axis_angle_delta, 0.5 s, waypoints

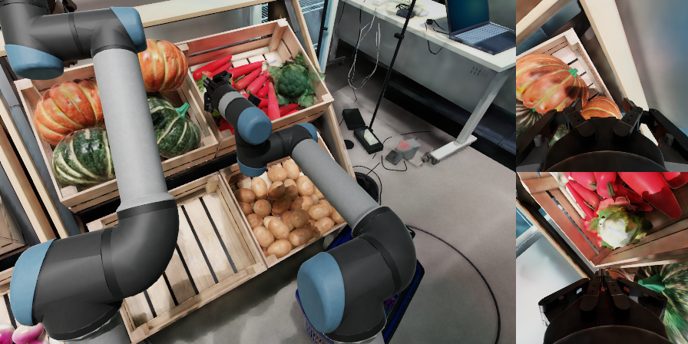R 735 353 970, 82 56 -11, -43 46 -78, 1. L 652 653 1116, 66 24 -72, 74 -4 67, 84. Camera -70 142 1459, 69 6 -73, 8 -100 0

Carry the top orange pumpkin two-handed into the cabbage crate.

right position: 1.7 2.4 0.2; rotation: -0.16 0.81 0.56 0.1; gripper: 0.0
left position: 2.0 -0.3 -2.3; rotation: -0.90 -0.42 0.10 0.2; gripper: 5.5
